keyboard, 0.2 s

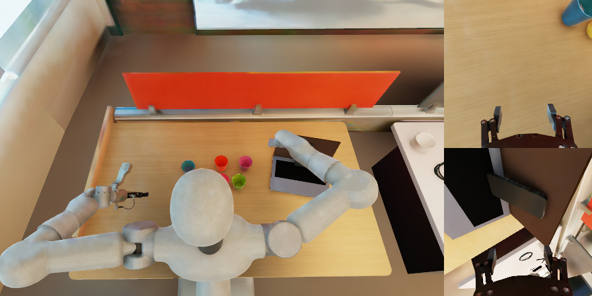R 424 1107 623, 57 78 25, 18 -42 89, 70. L -405 1193 423, 27 89 37, 96 -22 -15, 67. Camera 1341, 0 87 50, 100 0 0

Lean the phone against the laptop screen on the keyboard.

esc
